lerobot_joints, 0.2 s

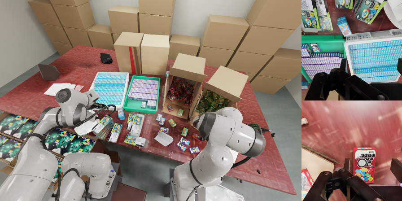R joints 10 6 -36 -154 7 155 -92, 350 -497 58, -6 2 -100, -84 54 6, 74. L joints 3 -62 7 -161 4 127 6, 353 360 394, 47 2 -88, 2 100 3, 88. Camera -114 -45 1078, 64 4 -77, 9 -100 2
{"right_j1.pos": 9.5, "right_j2.pos": 5.7, "right_j3.pos": -36.4, "right_j4.pos": -153.6, "right_j5.pos": 7.1, "right_j6.pos": 154.8, "right_j7.pos": -91.8, "right_grip.pos": 83, "left_j1.pos": 2.9, "left_j2.pos": -62.1, "left_j3.pos": 6.8, "left_j4.pos": -161.1, "left_j5.pos": 4.1, "left_j6.pos": 127.3, "left_j7.pos": 6.5, "left_grip.pos": 100}

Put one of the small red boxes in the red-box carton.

{"right_j1.pos": 9.6, "right_j2.pos": 6.2, "right_j3.pos": -35.7, "right_j4.pos": -154.2, "right_j5.pos": 9.3, "right_j6.pos": 157.0, "right_j7.pos": -92.5, "right_grip.pos": 83, "left_j1.pos": 2.9, "left_j2.pos": -62.1, "left_j3.pos": 6.8, "left_j4.pos": -161.1, "left_j5.pos": 4.1, "left_j6.pos": 127.3, "left_j7.pos": 6.5, "left_grip.pos": 100}
